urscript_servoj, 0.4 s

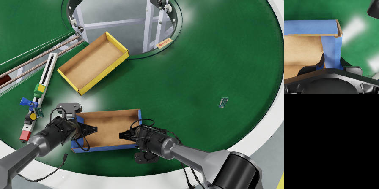R joints 50 104 -60 -29 37 -111, 286 -46 31, 41 2 -91, 8 -100 1, 8. L joints -27 91 -44 15 32 -41, 290 192 31, 33 1 -94, -5 100 -1, 27. Camera -2 2 850, 48 -6 -88, -2 -100 5
servoj([0.8700, 1.8181, -1.0430, -0.5112, 0.6431, -1.9446]) # right
rq_move(229) # right
servoj([-0.4775, 1.5961, -0.7737, 0.2655, 0.5656, -0.7163]) # left
rq_move(173) # left

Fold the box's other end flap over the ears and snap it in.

servoj([0.8578, 1.8203, -1.0408, -0.5089, 0.6654, -1.9347]) # right
rq_move(255) # right
servoj([-0.4815, 1.6114, -0.7688, 0.3305, 0.5190, -0.7301]) # left
rq_move(255) # left
